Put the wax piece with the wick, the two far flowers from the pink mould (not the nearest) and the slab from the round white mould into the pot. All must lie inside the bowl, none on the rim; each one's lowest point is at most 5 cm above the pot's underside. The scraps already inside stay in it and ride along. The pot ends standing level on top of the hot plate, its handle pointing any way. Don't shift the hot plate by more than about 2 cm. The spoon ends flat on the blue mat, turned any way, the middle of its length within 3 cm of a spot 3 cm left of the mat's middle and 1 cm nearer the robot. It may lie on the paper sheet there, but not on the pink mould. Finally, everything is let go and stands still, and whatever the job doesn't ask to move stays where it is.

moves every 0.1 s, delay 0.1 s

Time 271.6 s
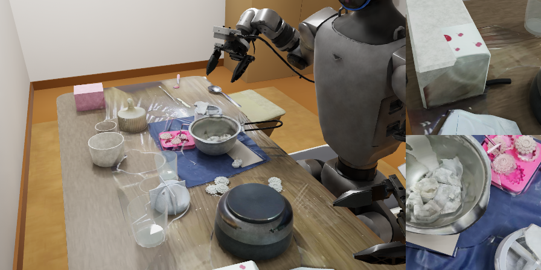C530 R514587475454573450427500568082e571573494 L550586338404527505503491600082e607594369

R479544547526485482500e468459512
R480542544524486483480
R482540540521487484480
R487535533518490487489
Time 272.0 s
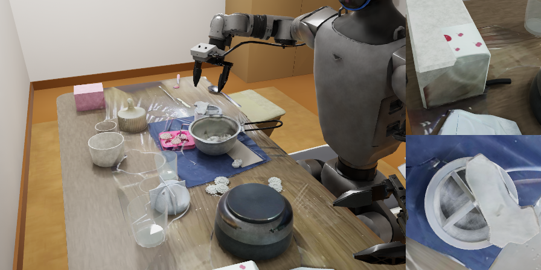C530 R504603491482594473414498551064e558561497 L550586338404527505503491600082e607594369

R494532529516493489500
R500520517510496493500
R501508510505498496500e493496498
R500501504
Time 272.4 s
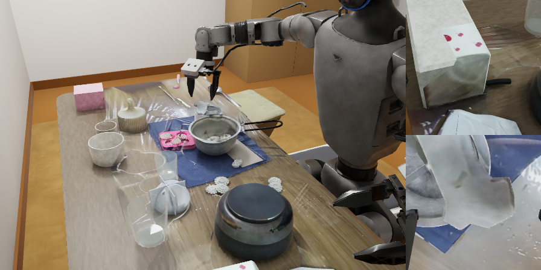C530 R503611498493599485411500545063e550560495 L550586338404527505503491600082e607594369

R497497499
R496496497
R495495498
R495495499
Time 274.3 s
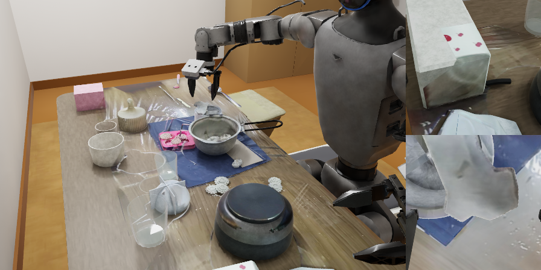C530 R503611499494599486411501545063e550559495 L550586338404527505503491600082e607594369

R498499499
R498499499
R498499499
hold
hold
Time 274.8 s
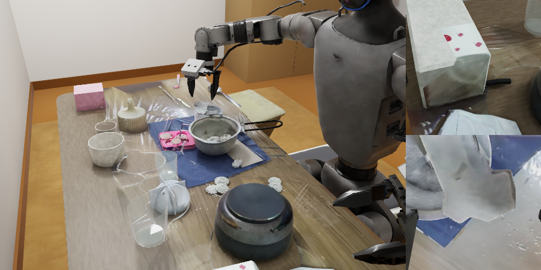C530 R503611499494599486411501545063e549559495 L550586338404527505503491600082e607594369

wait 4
R499506498500497500500
R498513495500494500500
R498518496501495500500
R501520500502497500500
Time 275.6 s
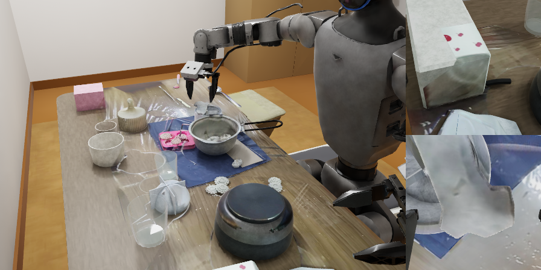C530 R502614497494599484409501541063e549561494 L550586338404527505503491600082e607594369

R502513502
R501506502
R501502501501500500460
R501502501500500499460
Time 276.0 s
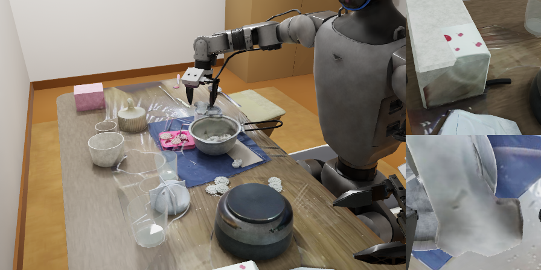C530 R502617497493599485408500540049e548562493 L550586338404527505503491600082e607594369

R501501500500500499460
R501501500500500499460
R501502500501499500460
R501502500501500500460
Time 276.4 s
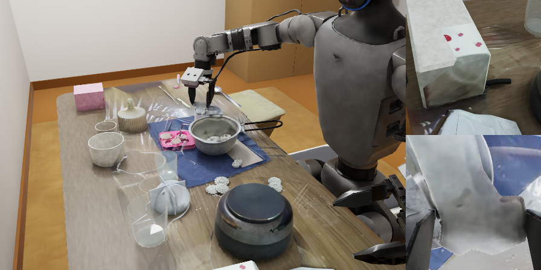C530 R502617497493599485409500541045e548562493 L550586338404527505503491600082e607594369

R501502500
R502502501
R502494501
R502486501
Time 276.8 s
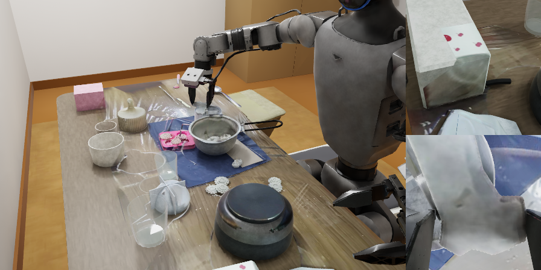C530 R502617497493599486408500540045e548562494 L550586338404527505503491600082e607594369

R501480500
R499478498
R500486498e500487503
R500494498e500491501
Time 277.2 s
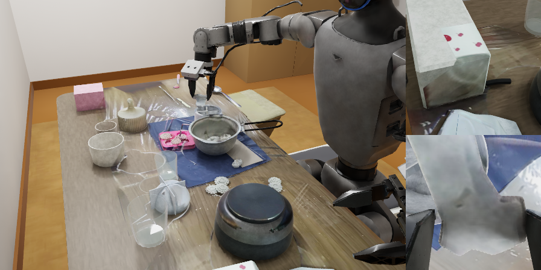C530 R502610498493599487408499540045e549559495 L550586338404527505503491600082e607594369

R501500498
R502502498
hold
hold
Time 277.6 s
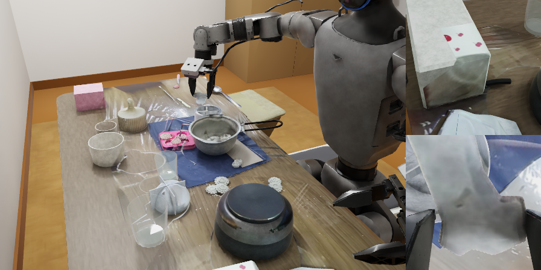C530 R502610497494599486408500540045e549557495 L550586338404527505503491600082e607594369

hold
hold
R501490496499499500490
R501480493498498500490
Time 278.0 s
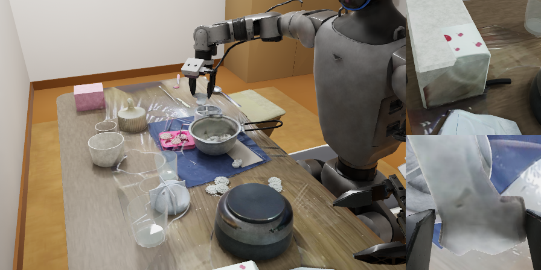C530 R502609497494599486408500540045e550556495 L550586338404527505503491600082e607594369

R506482472496495501490
R510489453494492502490
R512495439493490503490
R510494435492491504490
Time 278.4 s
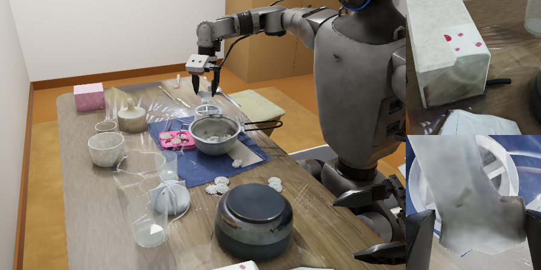C530 R506605485494598481405501532045e552554497 L550586338404527505503491600082e607594369

R513497436492491503490
R515499437493492502490
R514508446494492501490
R514517454495493500490
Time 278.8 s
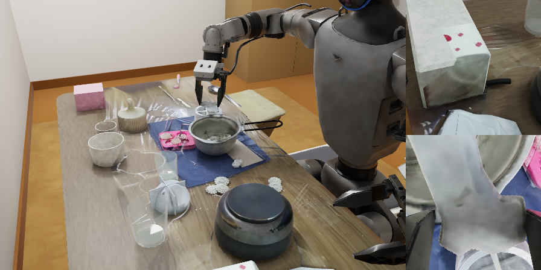C530 R509603463492596471402498522045e551556496 L550586338404527505503491600082e607594369

R511526474497495499490
R507529489499497499490
R503528499500498500490
R499526500500498501490
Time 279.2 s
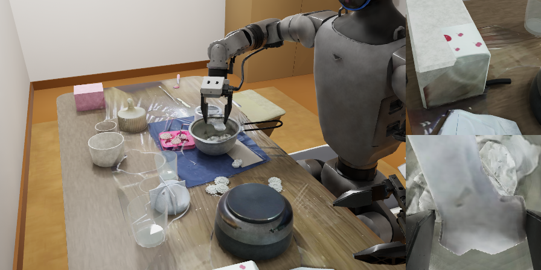C530 R512612456495595468402501518045e549562494 L550586338404527505503491600082e607594369

R499517500
R499508500
R498501499500499501514
R499501498499499501508
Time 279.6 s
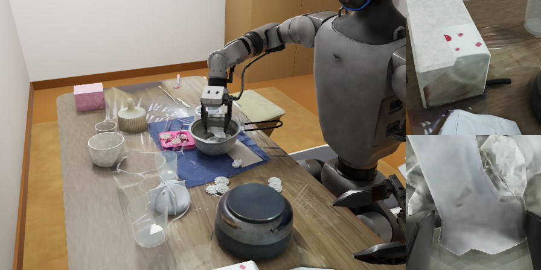C530 R512616457496595468401501517046e550564494 L550586338404527505503491600082e607594369

R499501498499499501506
R499501498
hold
hold
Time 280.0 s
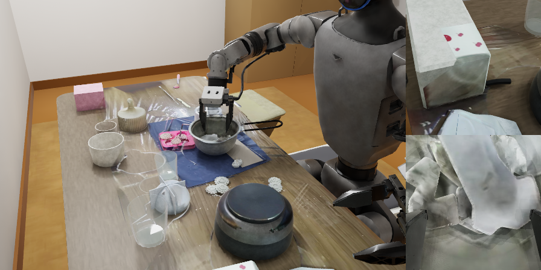C530 R512617457496594468401501517053e550564494 L550586338404527505503491600082e607594369

hold
hold
hold
hold
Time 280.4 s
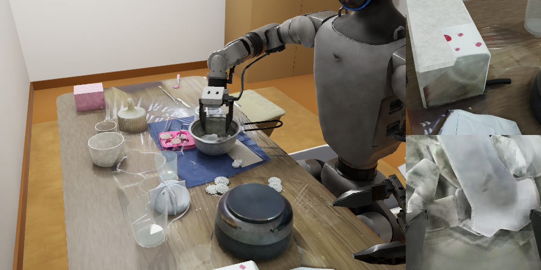C530 R512617456495594467401501516053e550564494 L550586338404527505503491600082e607594369

hold
R498488500501504500500
R496477500501507500500
R480466502501519499487
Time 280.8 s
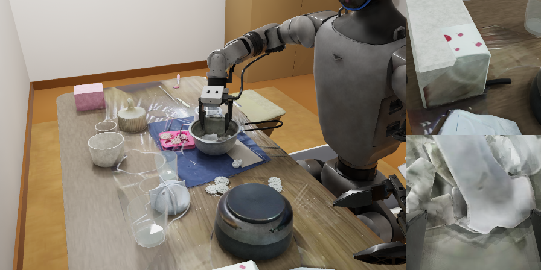C530 R511614457492595469402499520053e547563493 L550586338404527505503491600082e607594369

R465462504501529498487
R451473509502537496493
R448491515503540493500
R450510517504540492500
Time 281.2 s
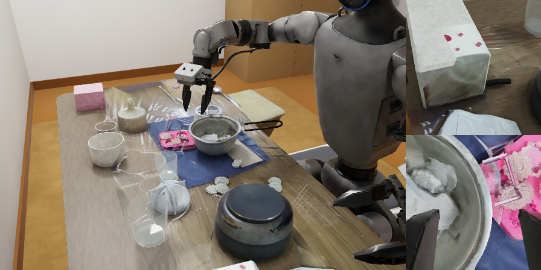C530 R496602456482594472413498549041e539561488 L550586338404527505503491600082e607594369

R452519521506539493500
R464529520506533494500
R473535518506528496500
R486534514505518498500
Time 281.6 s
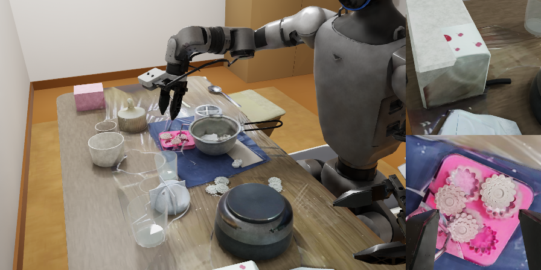C530 R480608459480596483440502580041e528563474 L550586338404527505503491600082e607594369

R492528509503512500500
R495514506502506501500
R497505503
R497498502
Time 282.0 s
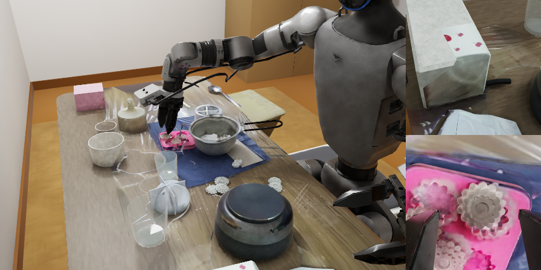C530 R478618461480597488453501588041e526566468 L550586338404527505503491600082e607594369

R497497498
R497497498
R497497498
R497497498
R497496498
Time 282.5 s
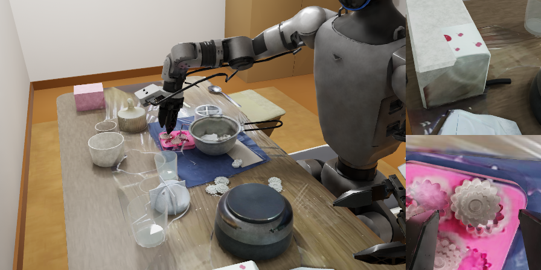C530 R478618462480597489454501589041e526566468 L550586338404527505503491600082e607594369

R497496498
R497496497
R497496498
R497496498
R497496498
R497496498
R497496498
R497496498
R497496498
R497496498
R497496498
R498497498
R498497498
R498497499
R498498499
R498498499
